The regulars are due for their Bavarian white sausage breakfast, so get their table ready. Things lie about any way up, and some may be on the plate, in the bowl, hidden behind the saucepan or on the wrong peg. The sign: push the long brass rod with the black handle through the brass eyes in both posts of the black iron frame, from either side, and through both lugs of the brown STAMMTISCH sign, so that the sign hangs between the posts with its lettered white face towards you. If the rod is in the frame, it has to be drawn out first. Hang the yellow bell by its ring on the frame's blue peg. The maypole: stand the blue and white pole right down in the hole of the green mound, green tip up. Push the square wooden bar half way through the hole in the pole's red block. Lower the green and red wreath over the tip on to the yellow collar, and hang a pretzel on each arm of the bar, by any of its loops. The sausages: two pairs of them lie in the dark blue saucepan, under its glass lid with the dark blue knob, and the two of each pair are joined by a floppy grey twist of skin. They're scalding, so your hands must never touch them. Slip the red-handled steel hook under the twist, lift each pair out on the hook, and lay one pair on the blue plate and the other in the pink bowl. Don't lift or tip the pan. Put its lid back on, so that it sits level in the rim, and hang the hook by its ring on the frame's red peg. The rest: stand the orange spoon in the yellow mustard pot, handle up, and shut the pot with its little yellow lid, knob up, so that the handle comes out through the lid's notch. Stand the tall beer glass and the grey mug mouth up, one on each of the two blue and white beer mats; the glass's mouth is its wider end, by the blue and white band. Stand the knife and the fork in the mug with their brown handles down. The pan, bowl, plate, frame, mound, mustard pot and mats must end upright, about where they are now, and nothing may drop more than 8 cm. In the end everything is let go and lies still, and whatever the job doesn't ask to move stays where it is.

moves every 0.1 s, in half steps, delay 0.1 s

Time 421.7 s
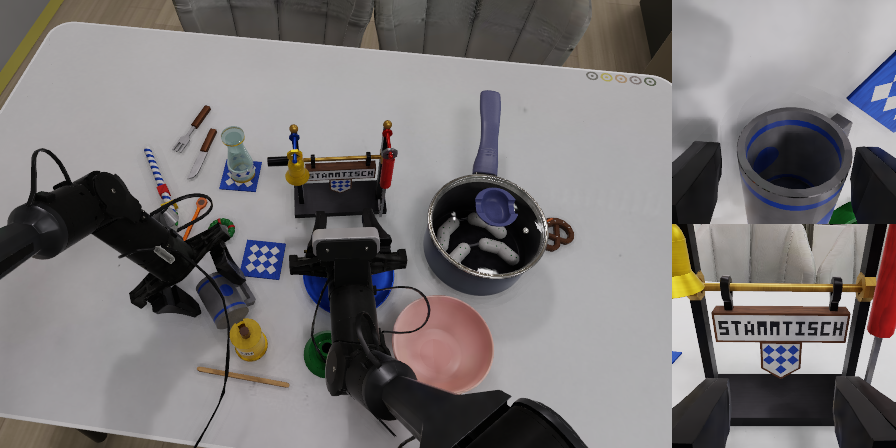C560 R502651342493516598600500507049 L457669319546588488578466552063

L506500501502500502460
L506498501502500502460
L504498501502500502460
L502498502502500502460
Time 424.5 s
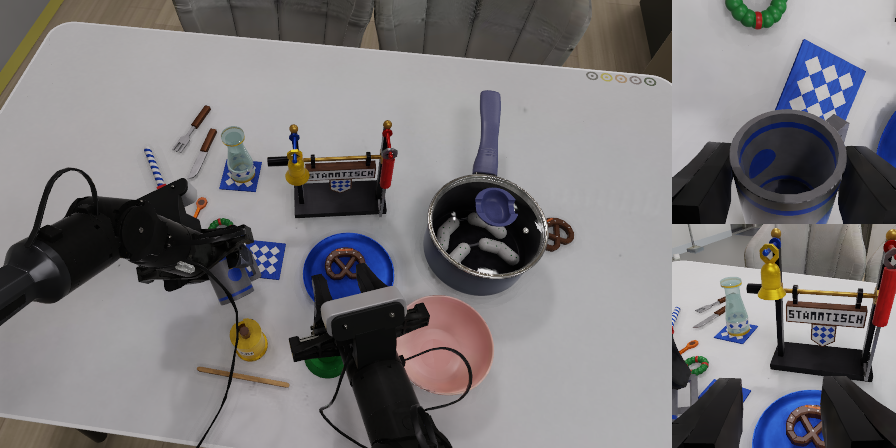C560 R500635312471525593596505528036 L461658325527592527592467520050

R497516494493498497500 L506458554557518514490
R497518494493498497500 L504456554558520512490
R497518494493498497500 L504454554560522509490
R499516496 L510454551559526505490
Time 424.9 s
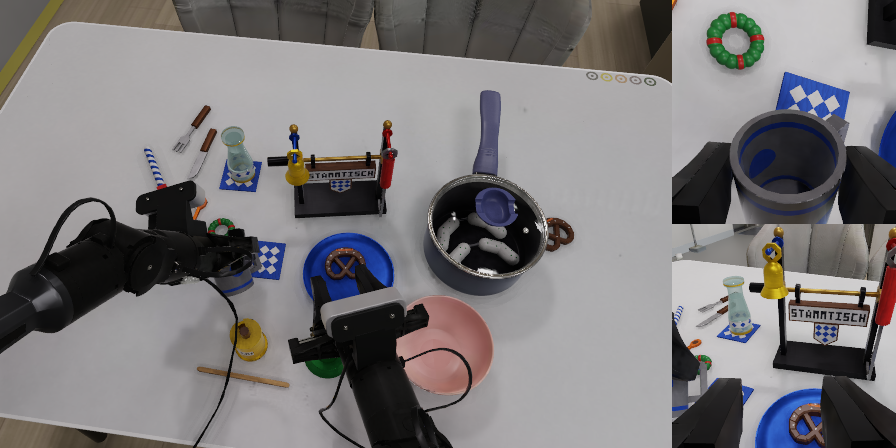C560 R500636312470525592596505529036 L461657328523586544596472505050

R500514498 L517456548559528503490
R500510498 L523458543559532499490
R500506500 L528458540558536495490
R500506500 L534454535558538494490
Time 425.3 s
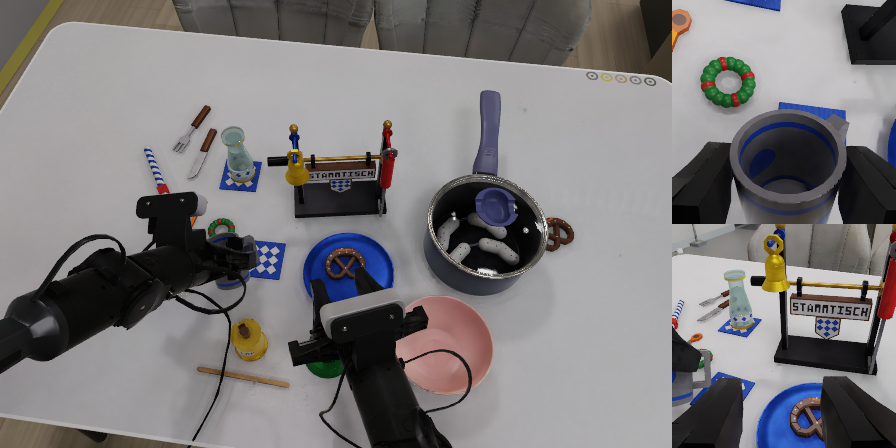C560 R500637311470527592595505530036 L461657330527576559596476487050

R500504500 L534450535557538490490
L534446535557538490490
L536444535555540490490
L541446532551546488490
